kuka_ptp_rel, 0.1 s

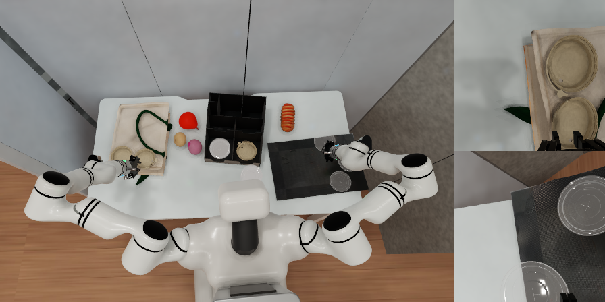R joints 45 54 9 89 59 -26 -27, 373 -389 80, 36 -2 -93, -93 7 -36, 4. L joints -44 -39 2 -95 -107 9 84, 332 404 120, 34 -7 -94, 92 -19 34, 23. Camera -40 37 1278, 34 0 -94, -4 -100 -1

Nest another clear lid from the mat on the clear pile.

R: PTP_REL {A1 0.17, A2 0.55, A3 1.53, A4 3.04, A5 -2.71, A6 -3.36, A7 3.36}
R: GRIP(0.0)
L: GRIP(23.1)
